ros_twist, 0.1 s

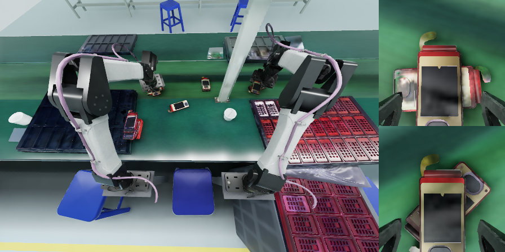R 544 -427 46, 36 -18 -92, -44 -90 0, 75. L 526 218 50, 52 19 -83, 35 -94 0, 75. Camera 22 -20 558, 41 3 -91, 2 -100 -2

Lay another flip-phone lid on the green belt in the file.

right_twist: {linear: {x: -0.002, y: -0.002, z: -0.021}, angular: {x: -0.01, y: 0.00, z: 0.02}}
right_gripper: {position: 0.076}
left_twist: {linear: {x: 0.004, y: 0.000, z: -0.014}, angular: {x: 0.00, y: 0.00, z: 0.00}}
left_gripper: {position: 0.076}
